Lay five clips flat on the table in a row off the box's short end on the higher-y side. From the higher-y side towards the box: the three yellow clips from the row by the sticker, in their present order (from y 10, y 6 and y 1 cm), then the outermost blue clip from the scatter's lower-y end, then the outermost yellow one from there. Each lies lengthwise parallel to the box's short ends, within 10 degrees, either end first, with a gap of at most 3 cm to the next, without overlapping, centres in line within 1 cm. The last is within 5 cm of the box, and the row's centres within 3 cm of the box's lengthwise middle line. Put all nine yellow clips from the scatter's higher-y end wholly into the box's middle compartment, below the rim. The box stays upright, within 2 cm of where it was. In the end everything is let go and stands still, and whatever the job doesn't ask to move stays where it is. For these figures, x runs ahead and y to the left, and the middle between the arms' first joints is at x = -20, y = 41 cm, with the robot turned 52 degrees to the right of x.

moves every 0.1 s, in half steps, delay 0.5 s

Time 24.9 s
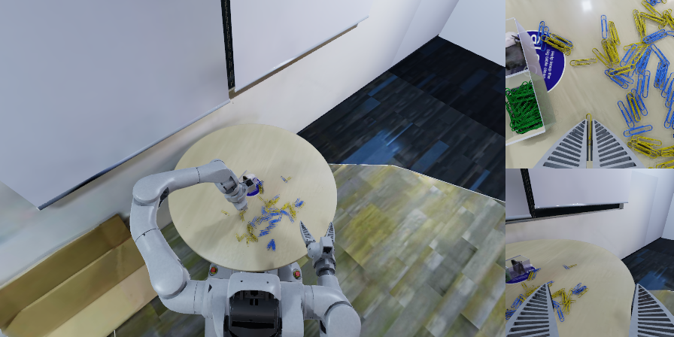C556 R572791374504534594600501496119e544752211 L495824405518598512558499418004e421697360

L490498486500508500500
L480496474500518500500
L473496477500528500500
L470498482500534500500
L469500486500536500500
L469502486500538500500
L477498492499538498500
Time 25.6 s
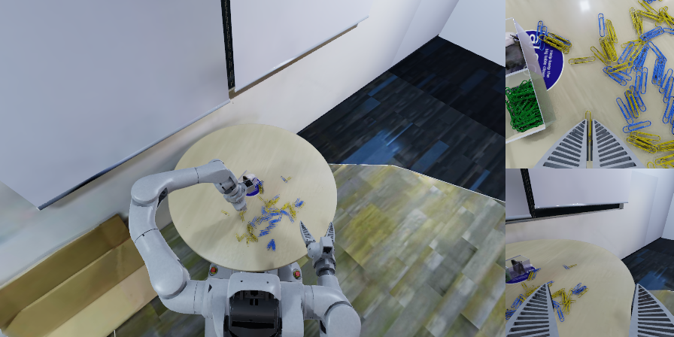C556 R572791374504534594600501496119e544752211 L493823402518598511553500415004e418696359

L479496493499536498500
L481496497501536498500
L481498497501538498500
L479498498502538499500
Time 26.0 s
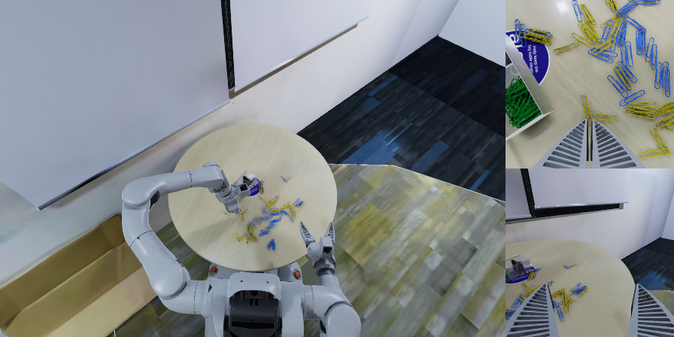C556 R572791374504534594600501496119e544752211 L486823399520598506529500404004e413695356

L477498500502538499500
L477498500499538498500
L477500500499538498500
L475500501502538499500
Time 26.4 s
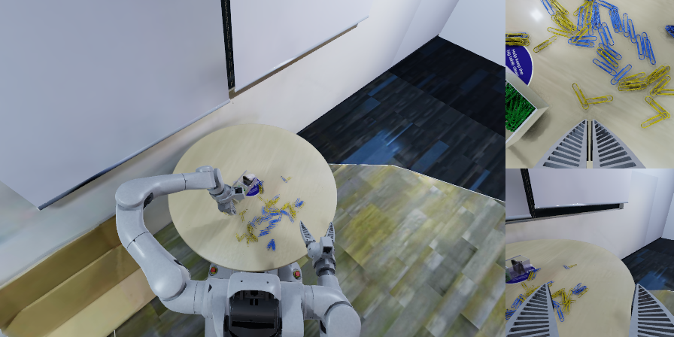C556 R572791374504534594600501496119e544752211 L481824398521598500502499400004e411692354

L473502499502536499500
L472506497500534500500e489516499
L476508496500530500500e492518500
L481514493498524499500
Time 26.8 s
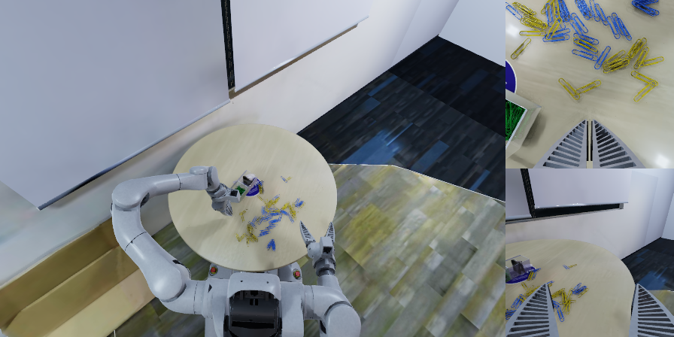C556 R572791374504534594600501496119e544752211 L476824397521598494475500403004e410691353

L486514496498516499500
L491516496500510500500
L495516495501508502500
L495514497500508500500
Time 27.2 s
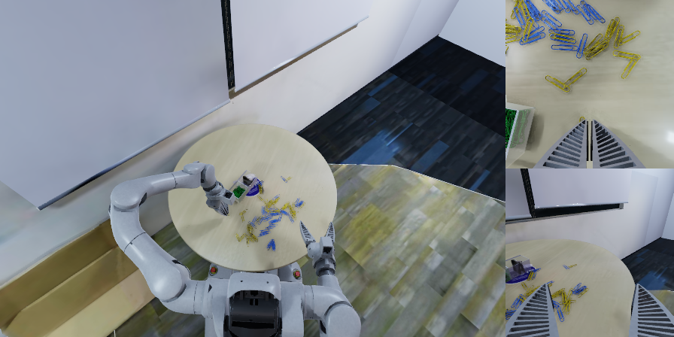C556 R572791374504534594600501496119e544752211 L470824398519598491453501412004e409692352

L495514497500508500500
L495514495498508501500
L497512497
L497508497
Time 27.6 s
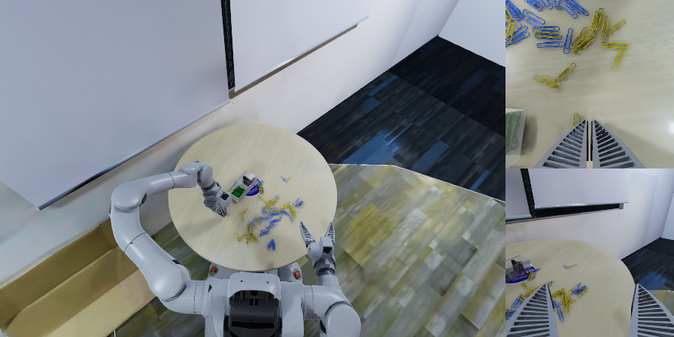C556 R572791374504534594600501496119e544752211 L468827397519598489446500416004e409694353

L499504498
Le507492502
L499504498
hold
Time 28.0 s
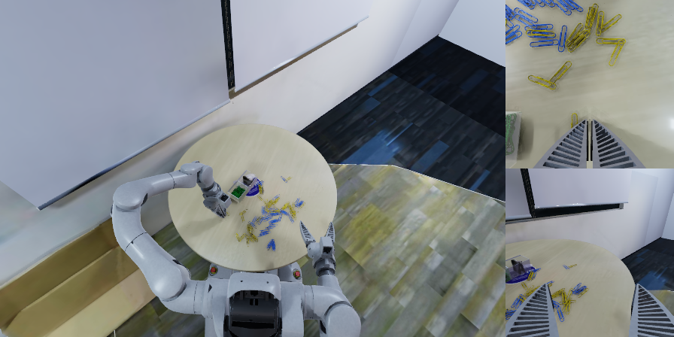C556 R572791374504534594600501496119e544752211 L468829397518597487443500418004e409695354

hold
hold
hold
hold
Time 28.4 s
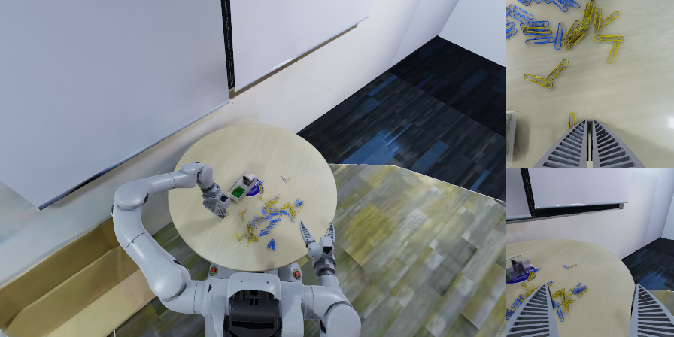C556 R572791374504534594600501496119e544752211 L467829397518598487442500419004e410695354

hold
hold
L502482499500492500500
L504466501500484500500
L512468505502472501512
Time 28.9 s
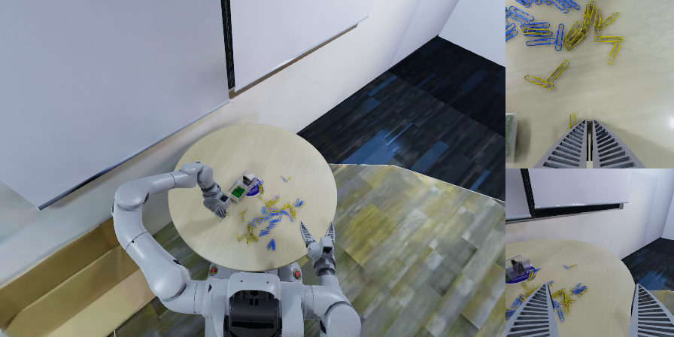C556 R572791374504534594600501496119e544752211 L468829397518598487442500419004e410694354

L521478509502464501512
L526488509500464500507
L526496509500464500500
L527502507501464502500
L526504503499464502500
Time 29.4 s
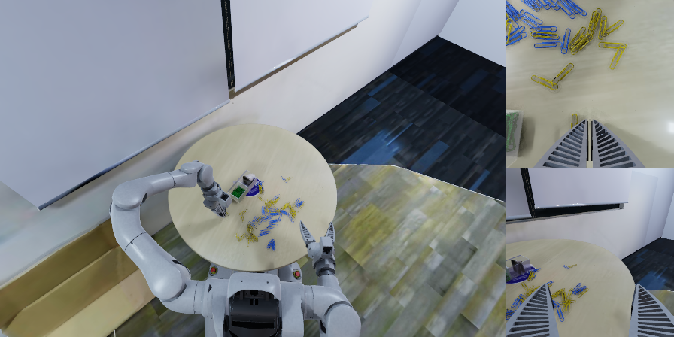C556 R572791374504534594600501496119e544752211 L469825397519598489451500413009e409692353

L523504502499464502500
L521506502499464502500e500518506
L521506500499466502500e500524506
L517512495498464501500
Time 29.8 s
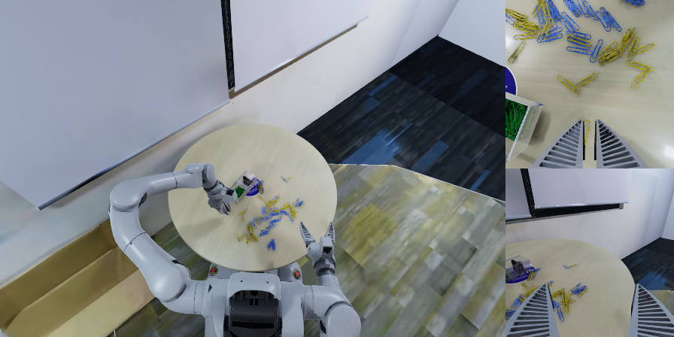C556 R572791374504534594600501496119e544752211 L475823400522597495476501403015e409691352

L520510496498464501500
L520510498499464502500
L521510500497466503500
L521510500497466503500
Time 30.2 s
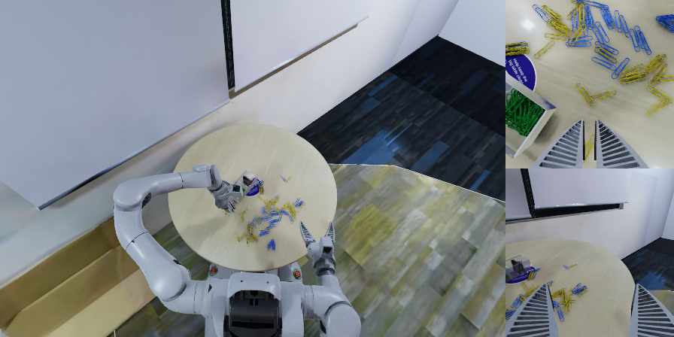C556 R572791374504534594600501496119e544752211 L482822402522597501502501400015e411693354

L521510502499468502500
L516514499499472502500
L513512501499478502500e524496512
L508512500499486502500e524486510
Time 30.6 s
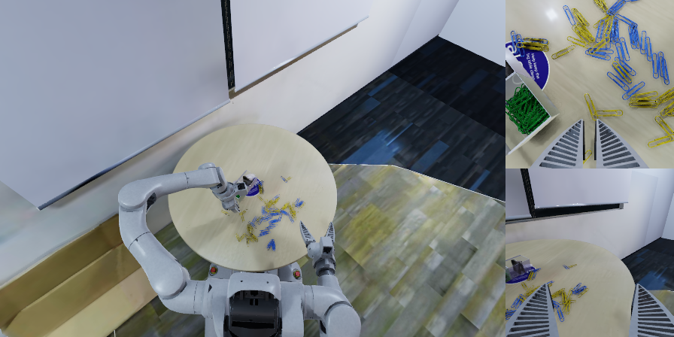C556 R572791374504534594600501496119e544752211 L488822403522597507528500404015e412698356

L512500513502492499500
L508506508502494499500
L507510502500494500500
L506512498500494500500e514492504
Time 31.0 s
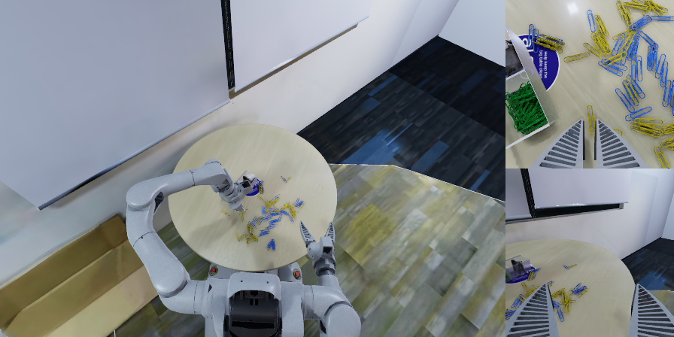C556 R572791374504534594600501496119e544752211 L491825402519598509548499412015e415701358

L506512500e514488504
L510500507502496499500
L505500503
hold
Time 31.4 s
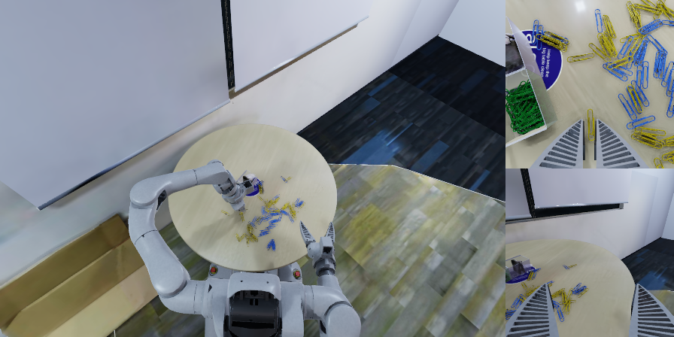C556 R572791374504534594600501496119e544752211 L494825404519598512552500415015e418700360

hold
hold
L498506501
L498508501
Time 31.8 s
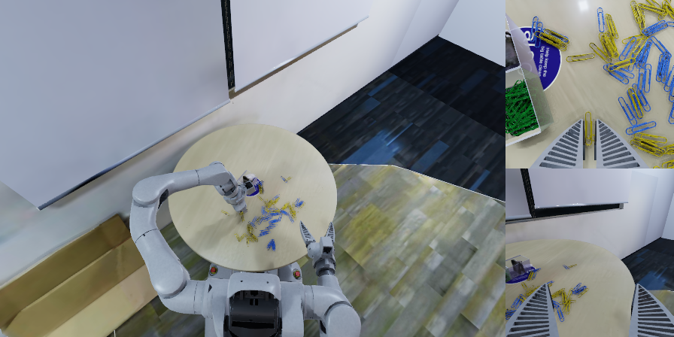C556 R572791374504534594600501496119e544752211 L495827404518598512555500417015e420699360

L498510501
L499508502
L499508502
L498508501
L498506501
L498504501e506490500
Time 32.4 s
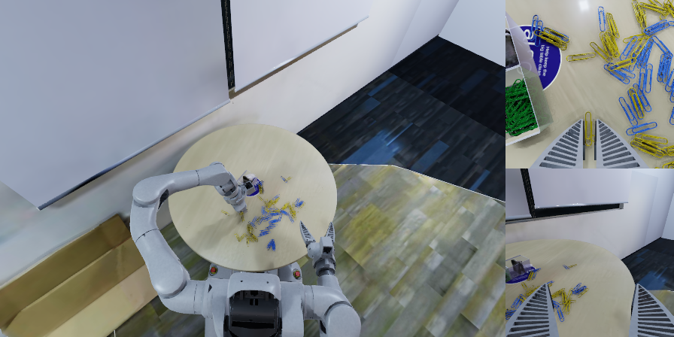C556 R572791374504534594600501496119e544752211 L494828404518598512555500417015e420700361

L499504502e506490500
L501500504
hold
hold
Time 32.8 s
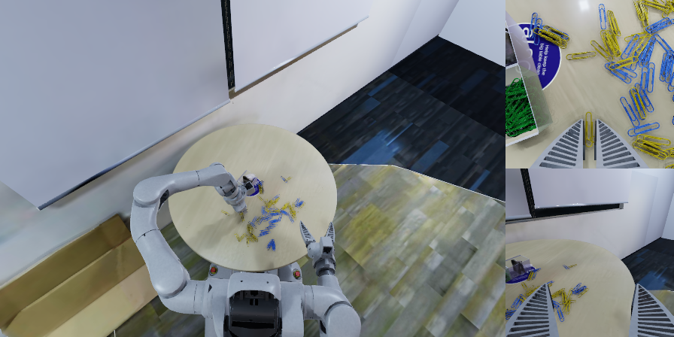C556 R572791374504534594600501496119e544752211 L494829404518598512555500417015e420700361

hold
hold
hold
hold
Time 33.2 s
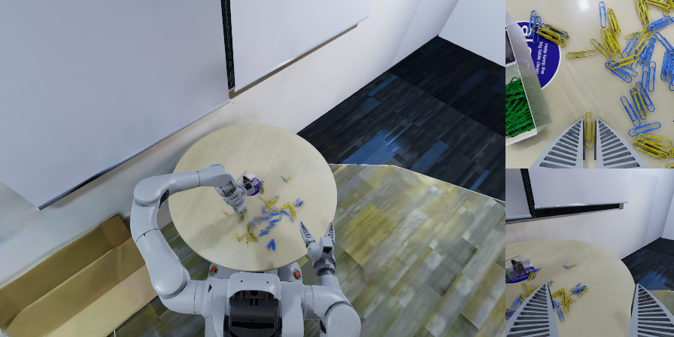C556 R572791374504534594600501496119e544752211 L494830404518598512555500417015e421699361

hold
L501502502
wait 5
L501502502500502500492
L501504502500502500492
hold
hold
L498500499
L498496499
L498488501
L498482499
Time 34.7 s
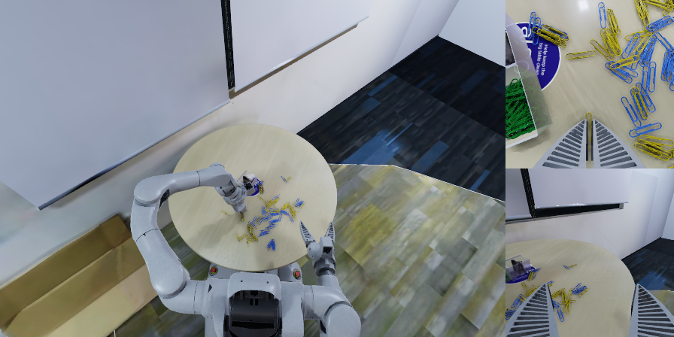C556 R572791374504534594600501496119e544752211 L494830404518598512555500416005e421699361

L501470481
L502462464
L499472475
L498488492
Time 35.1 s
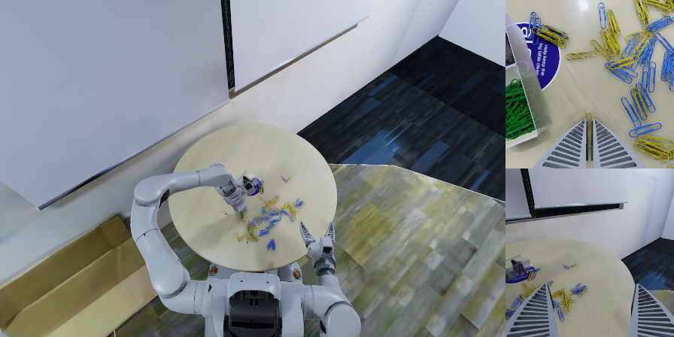C556 R572791374504534594600501496119e544752211 L494829405518598512555500416005e421699361

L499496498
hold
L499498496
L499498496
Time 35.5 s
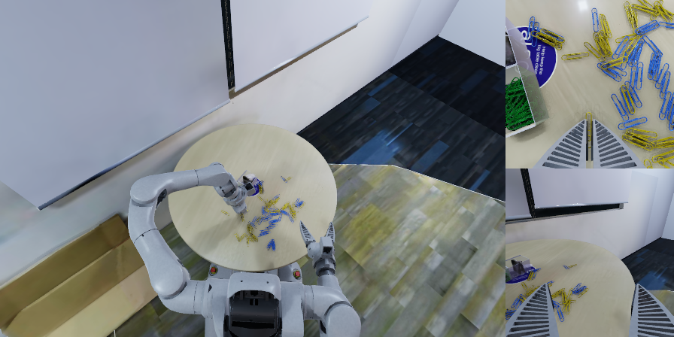C556 R572791374504534594600501496119e544752211 L495824400518598512555500416005e419696359

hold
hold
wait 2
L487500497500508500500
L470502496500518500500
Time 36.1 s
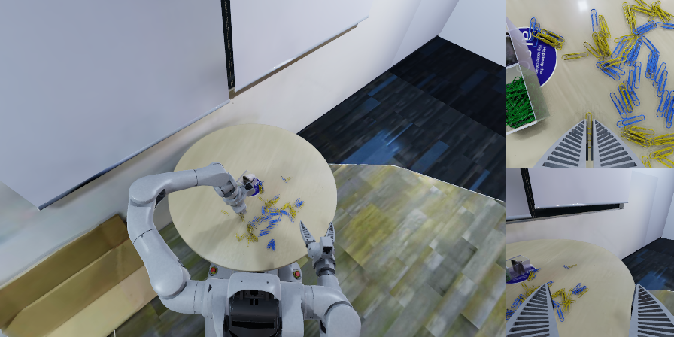C556 R572791374504534594600501496119e544752211 L494823400518598512555500416005e418696359

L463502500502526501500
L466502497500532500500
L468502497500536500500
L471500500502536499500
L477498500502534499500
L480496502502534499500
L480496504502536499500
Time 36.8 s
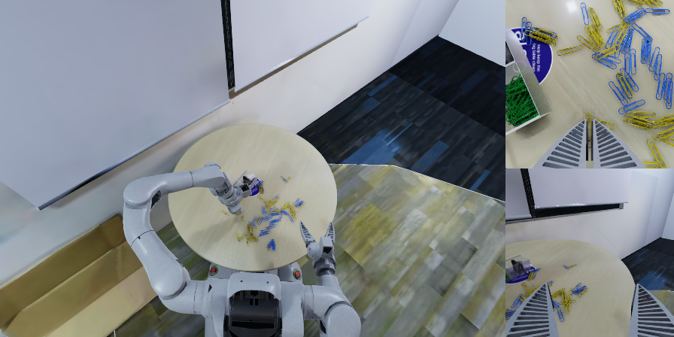C556 R572791374504534594600501496119e544752211 L488824399520598508538500408005e414695357

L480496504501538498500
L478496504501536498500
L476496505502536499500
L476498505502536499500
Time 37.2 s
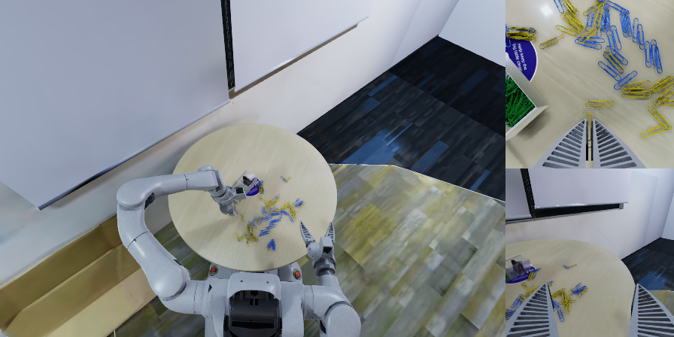C556 R572791374504534594600501496119e544752211 L482825398521598503514500401005e411693354

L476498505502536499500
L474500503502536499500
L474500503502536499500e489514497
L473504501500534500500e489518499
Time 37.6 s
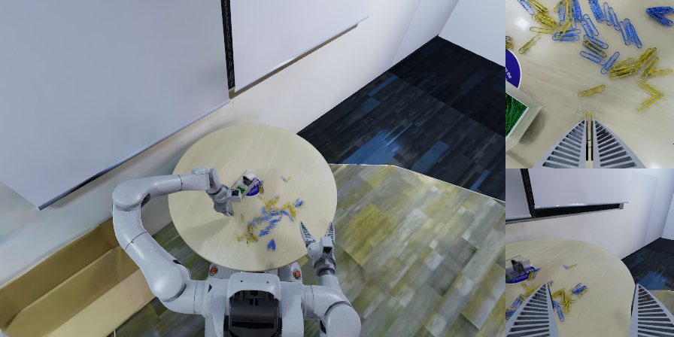C556 R572791374504534594600501496119e544752211 L477825397521598497487499401005e410691353

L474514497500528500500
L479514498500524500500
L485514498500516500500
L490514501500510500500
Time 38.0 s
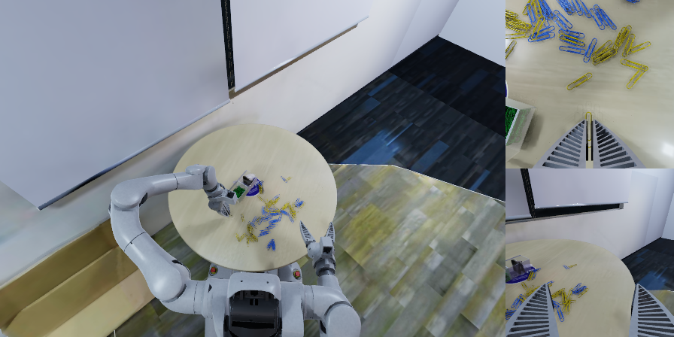C556 R572791374504534594600501496119e544752211 L473824397520598492462501408005e409691352

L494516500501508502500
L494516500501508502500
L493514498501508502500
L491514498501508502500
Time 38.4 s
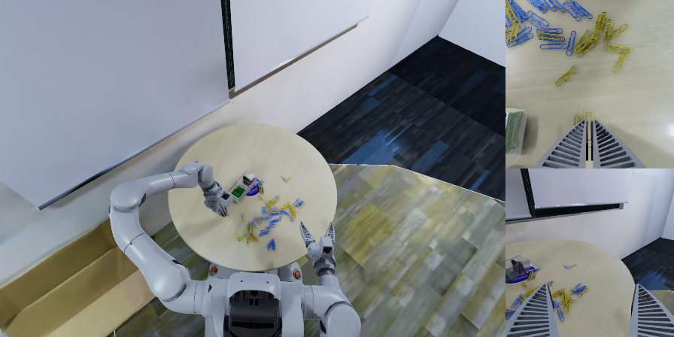C556 R572791374504534594600501496119e544752211 L469826397519597489448501415005e408693353

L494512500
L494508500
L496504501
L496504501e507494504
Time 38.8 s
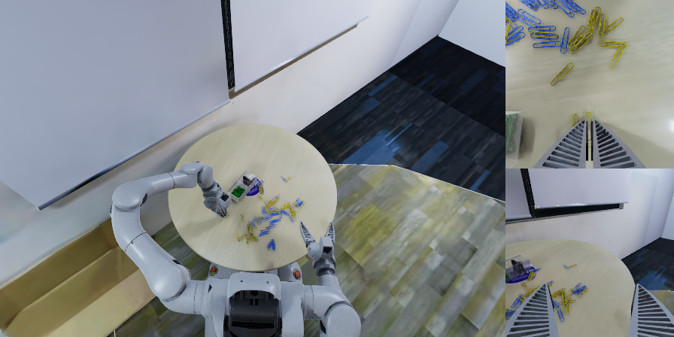C556 R572791374504534594600501496119e544752211 L468828397519598488444500417005e409694353

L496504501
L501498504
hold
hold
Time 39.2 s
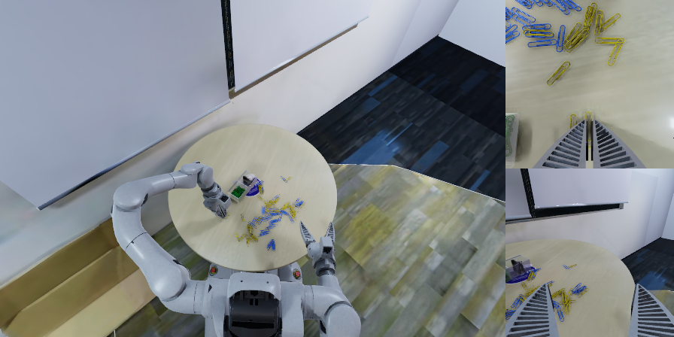C556 R572791374504534594600501496119e544752211 L468829397518598488442500418005e409695354

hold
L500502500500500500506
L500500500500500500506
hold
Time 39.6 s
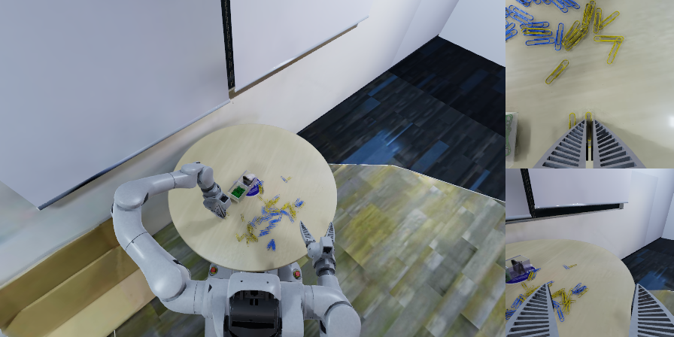C556 R572791374504534594600501496119e544752211 L467829397517598488442500419005e410694354

hold
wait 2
L506482498500508500500
L512462499500516500500
L529466500500528500506
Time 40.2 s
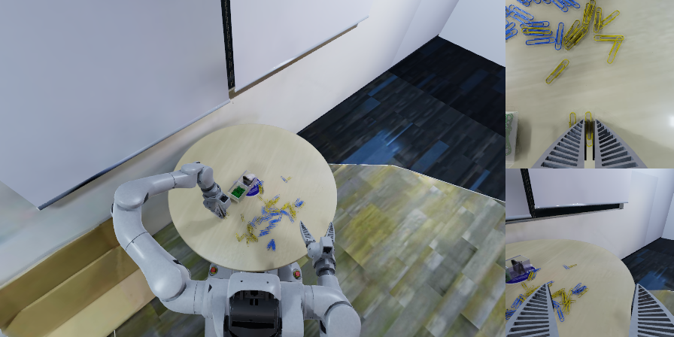C556 R572791374504534594600501496119e544752211 L467829397517598488442500419010e410694354

L542484501502536499506
L546498495500540500500
L544502494501540502500
L545504496501538502500
L544504494501538502500e567500525
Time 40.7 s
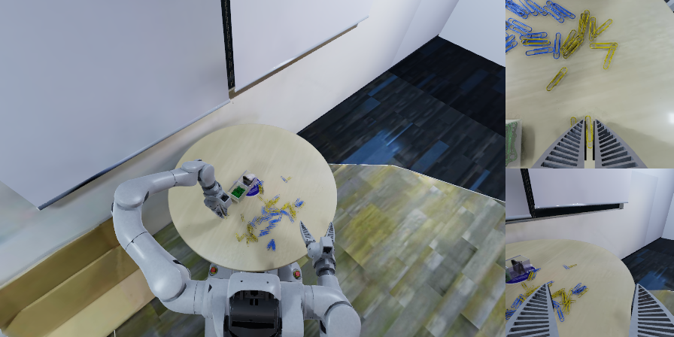C556 R572791374504534594600501496119e544752211 L470824396517597485434500425012e413693355

L540504495501536502500e567498523
L539500499500530500500
L533500499500524500500
L516504498501516502500
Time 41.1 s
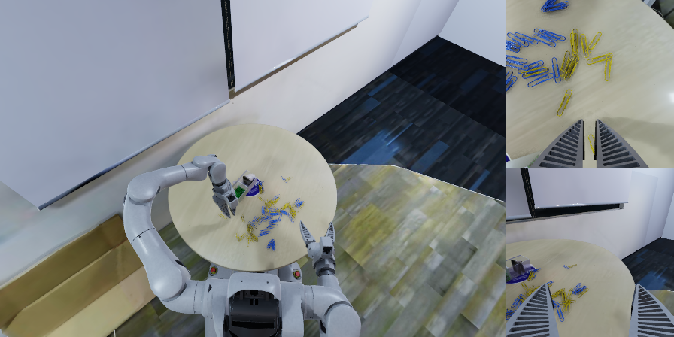C556 R572791374504534594600501496119e544752211 L480823396513598482416501446015e422693360

L510510499502510501500e533494505
L506514500502508501500e532494503
L513504503500508500500
L511504501
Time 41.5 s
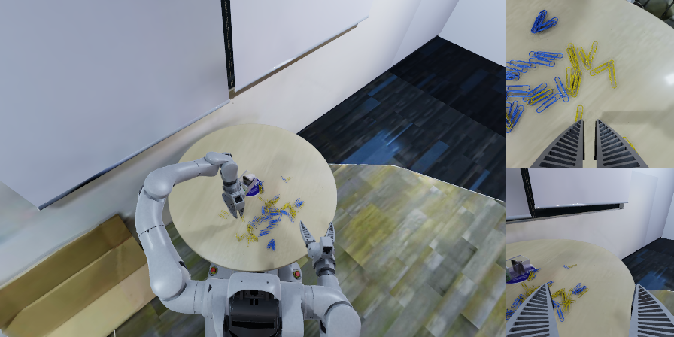C556 R572791374504534594600501496119e544752211 L488823395509597479407501464015e433693363

L508510500500504500500
L510510497500506500500
L508508500e525496501
L504508501501504502500e525494501
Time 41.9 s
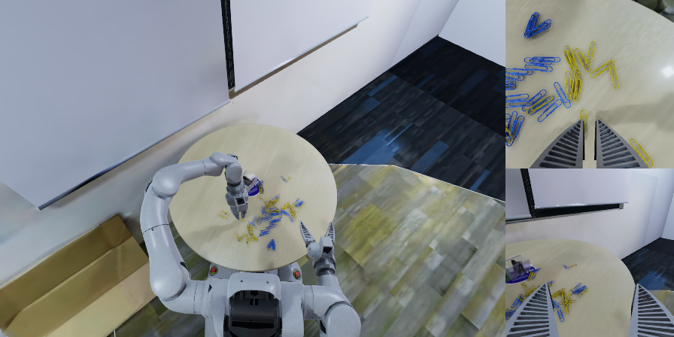C556 R572791374504534594600501496119e544752211 L490825395507598479404500470015e438694364

L507500504
L505500503
L500500500
hold
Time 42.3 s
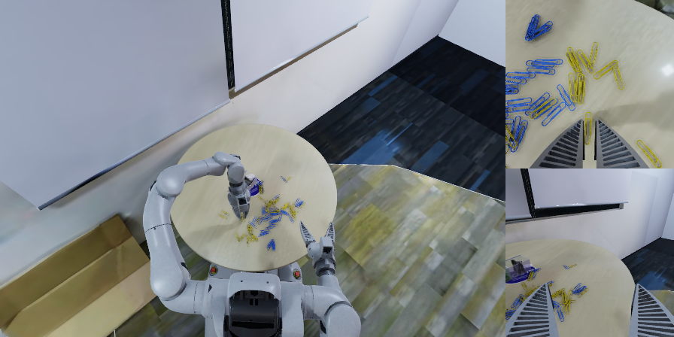C556 R572791374504534594600501496119e544752211 L491827394506597478404500473015e441694365

hold
L500504500
L500508500
L500510500
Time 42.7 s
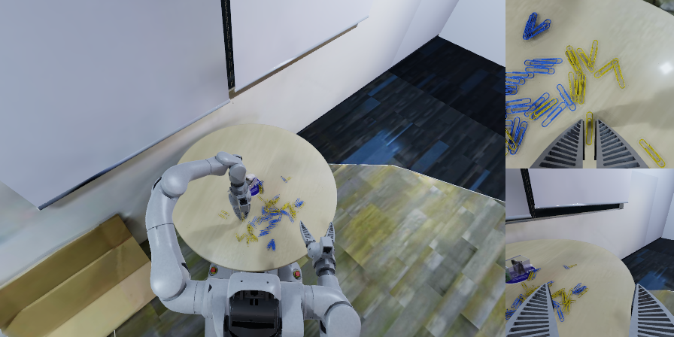C556 R572791374504534594600501496119e544752211 L492827395505598479403500474015e443694365

L500510500
L499510502
L497508503
L495506504
L495506504e512494499
L495506504e512492499
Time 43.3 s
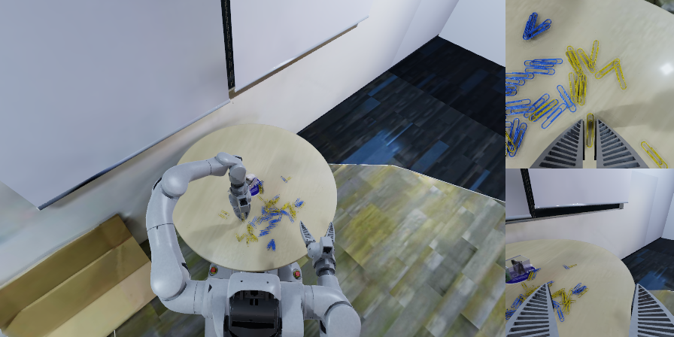C556 R572791374504534594600501496119e544752211 L492828394506597478404500474015e443695365

L501502504
L501502504
L499502504
L499502502
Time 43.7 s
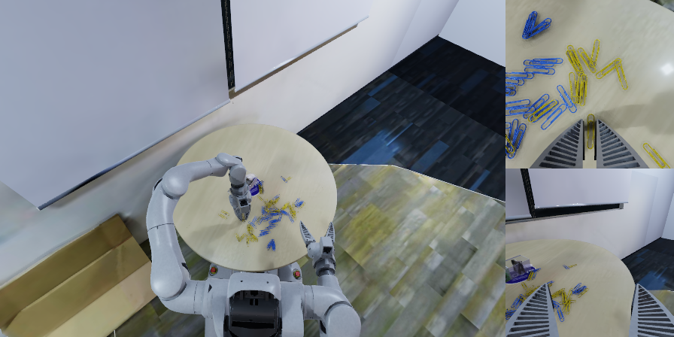C556 R572791374504534594600501496119e544752211 L492830394506597478404500474015e444695365

hold
hold
hold
hold
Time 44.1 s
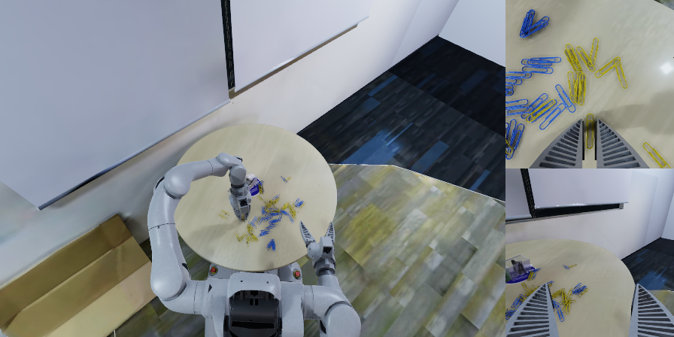C556 R572791374504534594600501496119e544752211 L492829395506598479403500474016e445695365

hold
hold
hold
hold
hold
hold
hold
hold
hold
hold
L498504501
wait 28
L498502501502500499491
L498502501502500499491
hold
L503502503
L503500503
L502498501
L502490501
L502482501
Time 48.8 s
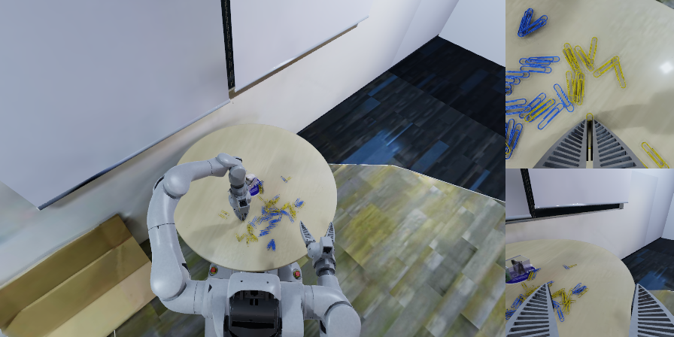C556 R572791374504534594600501496119e544752211 L492830394505598479403500474005e445694365

L484470501
L467460501
L473472501
L491486498
L499496496
L497496497
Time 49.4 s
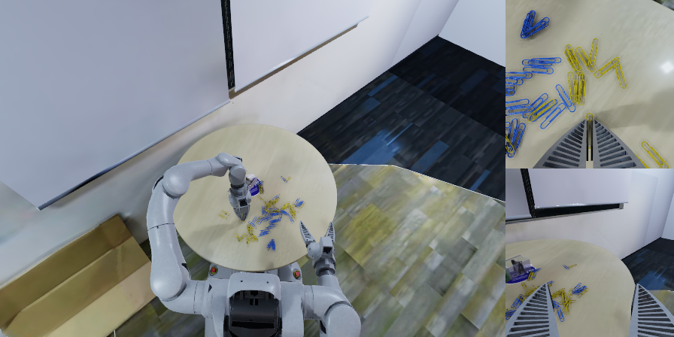C556 R572791374504534594600501496119e544752211 L491827394506598479403500474005e444693365

L498498499
hold
hold
hold
